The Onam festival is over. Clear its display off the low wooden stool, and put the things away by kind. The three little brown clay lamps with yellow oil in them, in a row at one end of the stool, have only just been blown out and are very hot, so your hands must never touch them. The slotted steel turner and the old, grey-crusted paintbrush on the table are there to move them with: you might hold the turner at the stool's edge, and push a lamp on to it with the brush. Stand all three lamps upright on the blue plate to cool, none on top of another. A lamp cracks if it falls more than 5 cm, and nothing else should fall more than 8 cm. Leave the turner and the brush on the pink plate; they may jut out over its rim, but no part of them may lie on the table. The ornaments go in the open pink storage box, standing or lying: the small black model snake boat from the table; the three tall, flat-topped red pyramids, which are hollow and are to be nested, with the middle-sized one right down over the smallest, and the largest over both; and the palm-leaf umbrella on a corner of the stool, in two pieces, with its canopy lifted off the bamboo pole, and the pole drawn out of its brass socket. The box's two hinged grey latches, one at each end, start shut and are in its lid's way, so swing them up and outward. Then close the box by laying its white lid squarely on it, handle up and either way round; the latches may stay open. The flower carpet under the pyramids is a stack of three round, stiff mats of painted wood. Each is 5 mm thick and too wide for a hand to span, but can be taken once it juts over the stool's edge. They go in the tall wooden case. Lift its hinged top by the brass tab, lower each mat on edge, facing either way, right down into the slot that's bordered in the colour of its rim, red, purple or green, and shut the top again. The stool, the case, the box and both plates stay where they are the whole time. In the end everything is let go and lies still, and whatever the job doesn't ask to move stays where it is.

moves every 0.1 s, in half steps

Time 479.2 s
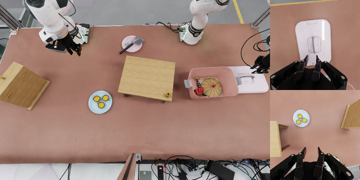C570 R402681379500600500402500519049e335595477 L711731370498600499493499400035e639599439

L537520478502486496500
L536518477502486496500
L534518476502488496500
L533518478503488495500
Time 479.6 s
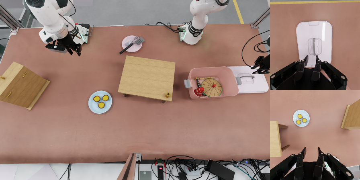C570 R402681379500600500402500519049e335595477 L713733370498600499498499400035e640600437

L531516477503490495500
L527514477503492495500
L523510476502494496500
L520508477502494496500
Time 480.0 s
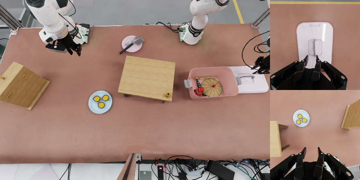C570 R402681379500600500402500519049e335595477 L714734370498600499500499400035e641601436

L519506476502496496500
L519506476502496496500
L516506477502496496500
L515508478
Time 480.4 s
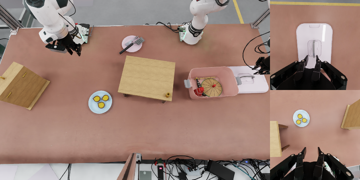C570 R402681379500600500402500519049e335595477 L716734369499600499502499400035e641601435

L508508484
L503506490
L498502495
L496498498
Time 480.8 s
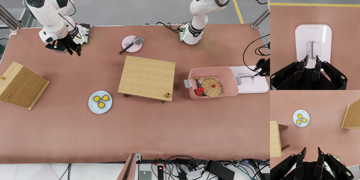C570 R402681379500600500402500519049e335595477 L717735367500600500502500400035e642603432

L495494502
L496494503
L496494505
L496494505
L496494505
L496494505
L496494505
L496494505
L496496505
L493498505
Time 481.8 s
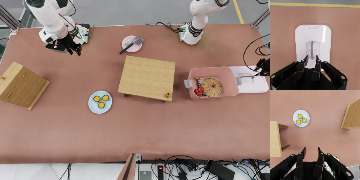C570 R402681379500600500402500519049e335595477 L718735367500600499503499400035e642603432

L493500505
L496502505
hold
hold
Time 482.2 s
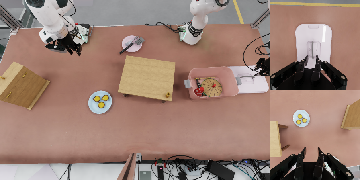C570 R402681379500600500402500519049e335595477 L717735367500600499503499400035e642603433

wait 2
L508530497
L512556497
L518572495
L522582495
L523582494
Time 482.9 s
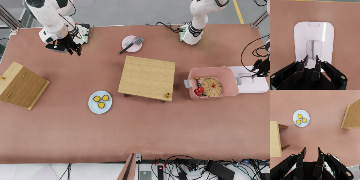C570 R402681379500600500402500519049e335595477 L716741368498600499503499400035e643605430

L521574493
L520562490
L520550490
L521540488
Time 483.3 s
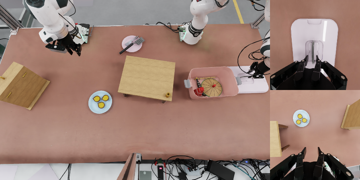C570 R402681379500600500402500519049e335595477 L716748369498600500503500400035e644607426

L521536488
L522534486
L522536486
L521538488
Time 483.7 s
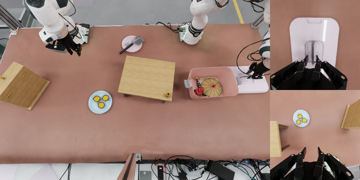C570 R402681379500600500402500519049e335595477 L716751369498600500503500400035e645609424

L521534488
L521530488
L521524488
L522520486
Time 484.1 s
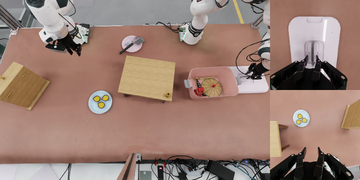C570 R402681379500600500402500519049e335595477 L716752369498600500503500400035e646610423

L521518488
L521518488
L518518491
L512516493
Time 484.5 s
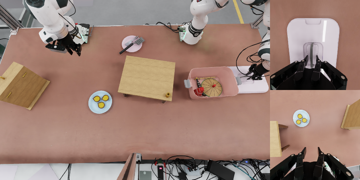C570 R402681379500600500402500519049e335595477 L718754368500600499503499400035e646611422

L507510495
L502502496
L500496500
L497492501
